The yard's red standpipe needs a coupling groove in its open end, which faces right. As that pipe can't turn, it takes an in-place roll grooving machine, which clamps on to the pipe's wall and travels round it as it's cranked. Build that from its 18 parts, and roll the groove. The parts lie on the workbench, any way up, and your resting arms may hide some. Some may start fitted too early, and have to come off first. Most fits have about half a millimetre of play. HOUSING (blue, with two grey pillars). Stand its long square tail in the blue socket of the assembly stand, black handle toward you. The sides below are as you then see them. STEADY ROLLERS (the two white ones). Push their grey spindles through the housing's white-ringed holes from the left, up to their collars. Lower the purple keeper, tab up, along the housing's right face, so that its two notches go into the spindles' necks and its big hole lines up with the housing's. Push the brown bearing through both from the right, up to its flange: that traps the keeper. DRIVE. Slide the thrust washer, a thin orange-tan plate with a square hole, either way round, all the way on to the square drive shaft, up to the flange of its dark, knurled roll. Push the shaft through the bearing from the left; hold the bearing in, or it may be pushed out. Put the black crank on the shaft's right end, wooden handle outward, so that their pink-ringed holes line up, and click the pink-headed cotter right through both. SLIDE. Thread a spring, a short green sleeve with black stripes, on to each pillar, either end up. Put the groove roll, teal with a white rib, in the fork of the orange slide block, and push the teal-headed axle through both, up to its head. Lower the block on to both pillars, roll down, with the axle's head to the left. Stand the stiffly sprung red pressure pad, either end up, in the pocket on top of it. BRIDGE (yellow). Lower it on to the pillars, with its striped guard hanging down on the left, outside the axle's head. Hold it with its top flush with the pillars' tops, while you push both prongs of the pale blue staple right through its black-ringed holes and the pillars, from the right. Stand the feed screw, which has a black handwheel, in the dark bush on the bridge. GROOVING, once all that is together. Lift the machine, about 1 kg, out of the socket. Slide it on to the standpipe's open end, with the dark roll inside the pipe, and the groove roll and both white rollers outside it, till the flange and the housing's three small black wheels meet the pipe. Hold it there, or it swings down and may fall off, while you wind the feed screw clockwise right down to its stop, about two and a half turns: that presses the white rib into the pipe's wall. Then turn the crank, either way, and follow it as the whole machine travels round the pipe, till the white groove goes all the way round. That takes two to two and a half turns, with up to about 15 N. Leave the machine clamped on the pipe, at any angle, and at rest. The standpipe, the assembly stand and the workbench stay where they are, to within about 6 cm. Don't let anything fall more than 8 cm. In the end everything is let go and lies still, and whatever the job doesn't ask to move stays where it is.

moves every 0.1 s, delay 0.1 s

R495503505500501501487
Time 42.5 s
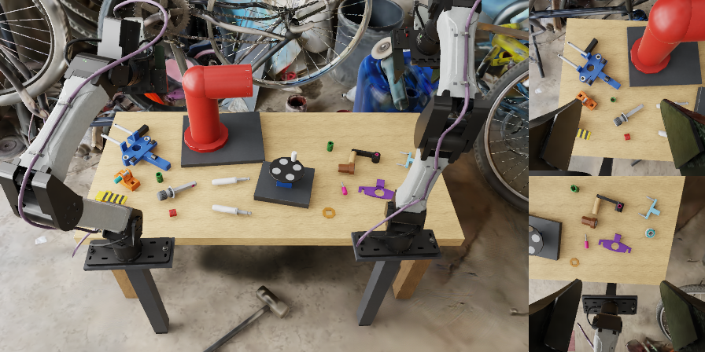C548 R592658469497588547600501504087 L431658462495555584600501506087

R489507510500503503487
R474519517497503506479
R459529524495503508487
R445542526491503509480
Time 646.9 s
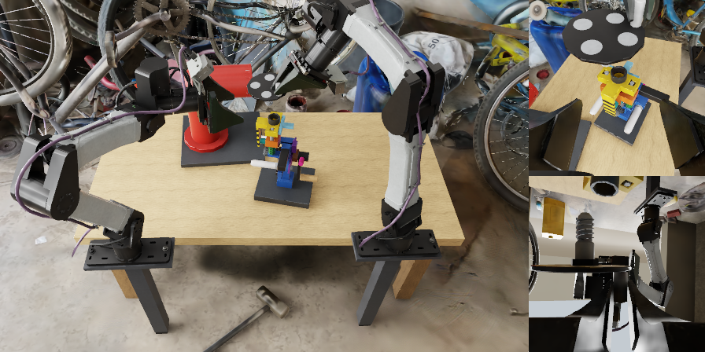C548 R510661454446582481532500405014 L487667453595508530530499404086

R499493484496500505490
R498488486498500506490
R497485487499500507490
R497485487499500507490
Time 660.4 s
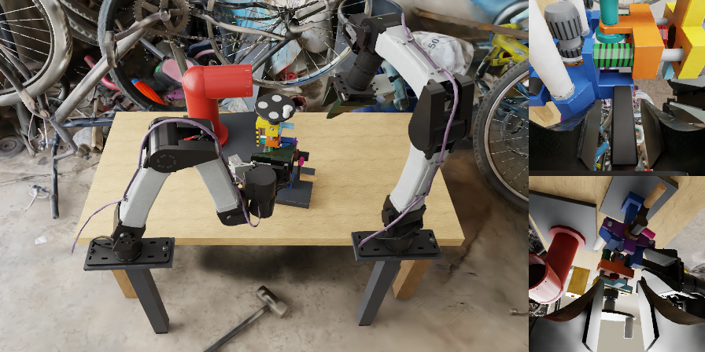C548 R543680464477597509522515404037 L519702450520501598499400501043

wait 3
L499499501500500499460
L499499501500500499460
L499499501500500499476
L499501500500499501482
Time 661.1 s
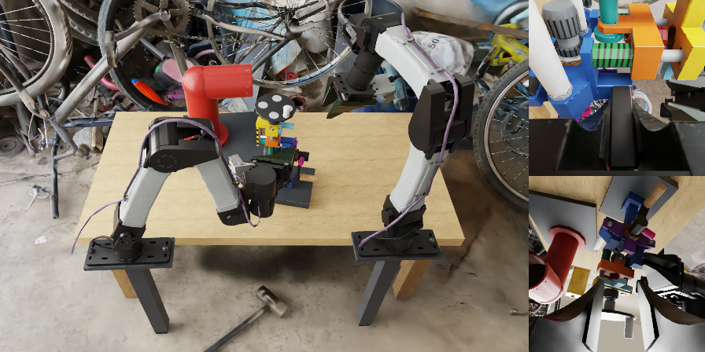C548 R543680464477597509522515404037 L520701450520501598498400501018

L499501500500499501482
L499500500500500501482
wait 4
L500495500501500499490
L501490499501500497490
L502486499502500495490
L503482498502500494490
L504477497502500492490
L505473497503500491490
L506470496503501490490
L507467495503501489490
L506467496503501488490
L506467496503501488490
L506467495503501488490
L506467496503501488490
L506467496503501488490
L506467495503501488490
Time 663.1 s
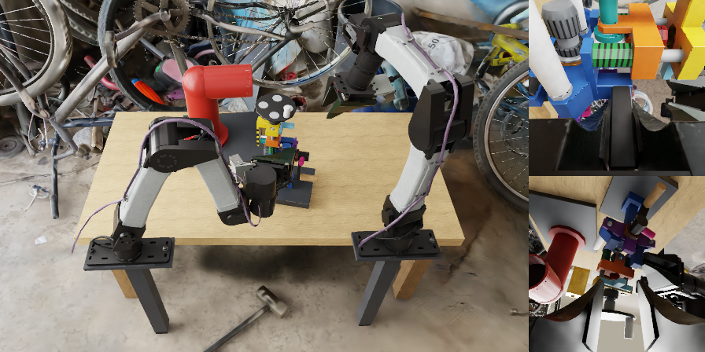C548 R543680464477597509522515404037 L520701450520501598499400501018

L505468496503501488490
L503469498503500487490
L502469498503500487490
L502470498503500487490
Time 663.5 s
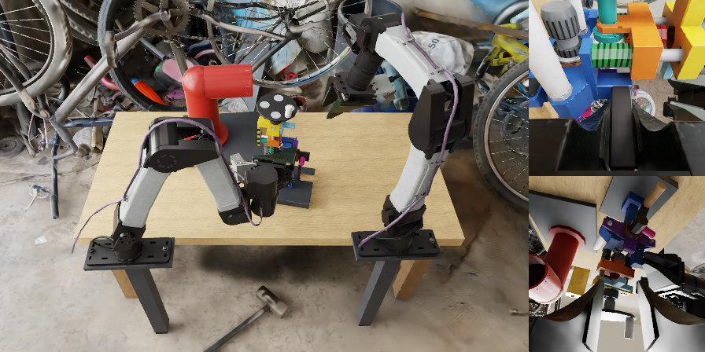C548 R543680464477597509522515404037 L521701450521501598501400501018

L501470498502500486490
L501471498502500486490
L500472498502500486490
L500472498502500486490
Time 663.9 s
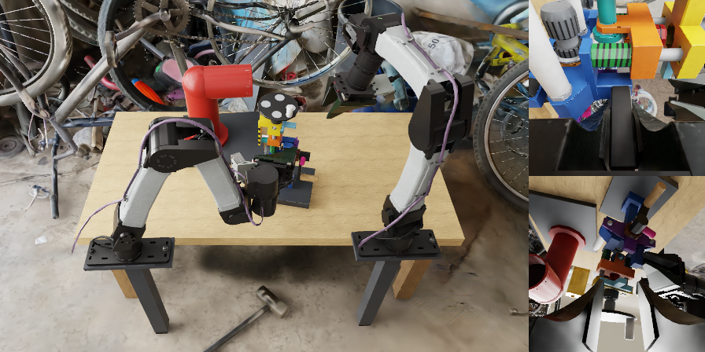C548 R543680464477597509522515404037 L520700450520500598501400500018

L501473498502500486490
L502478498502501487490
L503484498502503489490
L504488498501504490490
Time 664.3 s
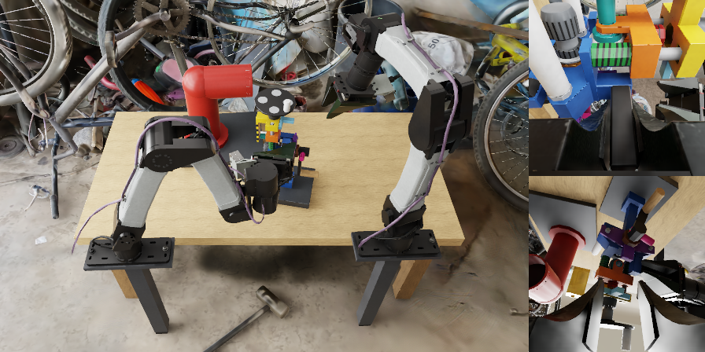C548 R543680464477597509522515404037 L520697450517499599499400499018

L504488498501504490490
L504488498501504490490
L504489498501503490490
L504489498501503490490
L503489498501503490490
L503489498501503490490
L503489498501503490490
L503489498501503491490
L503489499502503491490
L502489499502502491490
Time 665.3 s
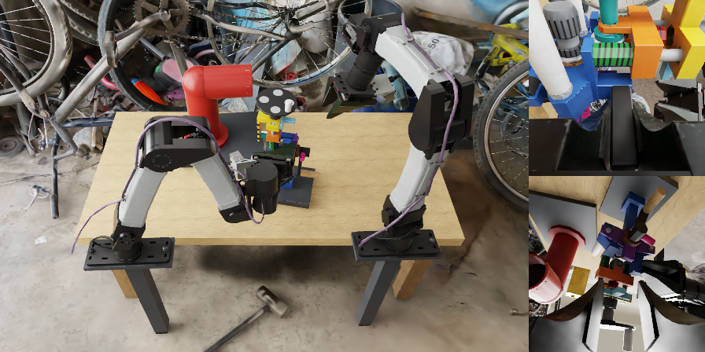C548 R543680464477597509522515404038 L520697450518499598498400500018

L502489499502502491490
L501488499502501493490
L501487499501501494490
L501485500501500494490
L500483500501500494490
L500481500501499495490
L500480499502499495490
L500477500502498495490
L499474500502498494490
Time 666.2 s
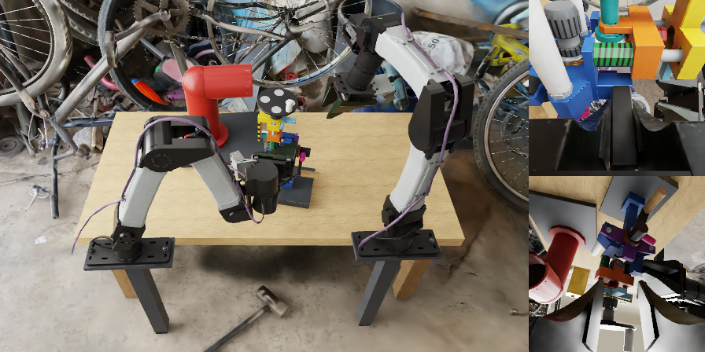C548 R543680464477597509522515404038 L520697450518499598498400500018

L499474500502498494490
L499474499502498494490
L499476500502498494490
L499477500502498494490
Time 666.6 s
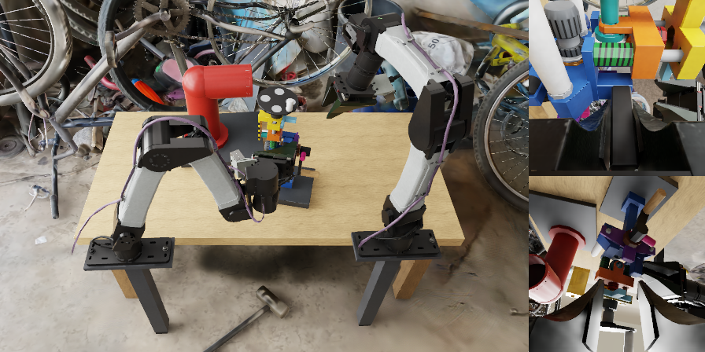C548 R543680464477597509522515404038 L520696450518499598498400500018

L499477500502498494490
L499477500502498494490
L499478500502498493490
L498481500502498493490
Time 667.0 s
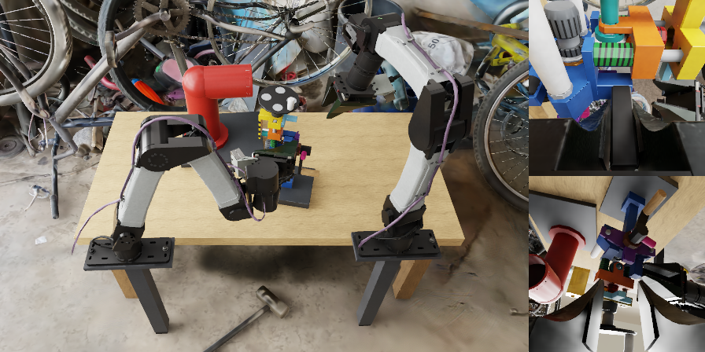C548 R543680464477597509522515404038 L521694450518499598498400499019

L497486500501498493490
L495494500501498496490
L489514503499495506490
L486528508498493513490
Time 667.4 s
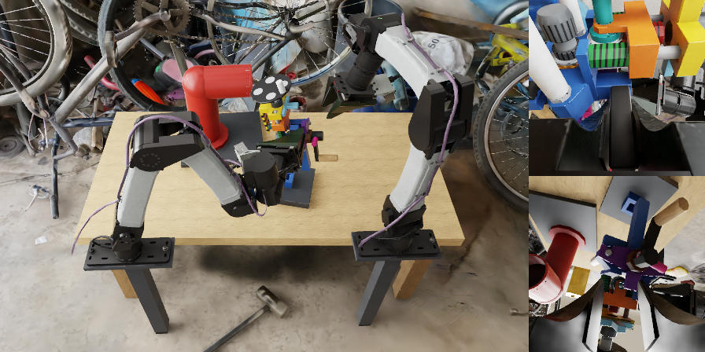C548 R543680464477597509522515404038 L524682447522492597479402497018

L487531508498493514490
L490530505498495514490
L493527504498497513490
L497522504499498510490
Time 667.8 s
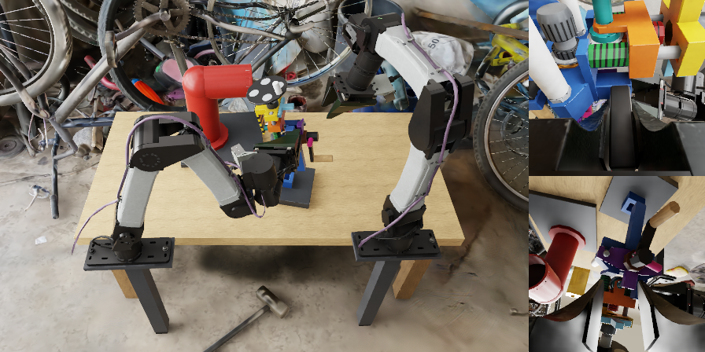C548 R543680464477597509522515404038 L521685448518495598484401497018

L500517503499499507490
L501512501500500505490
L502508500
L501503500
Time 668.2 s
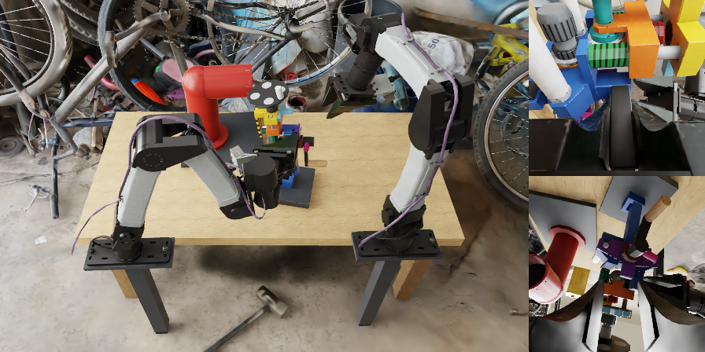C548 R543680464477597509522515404038 L521689449517496598491400498018

hold
hold
hold
hold
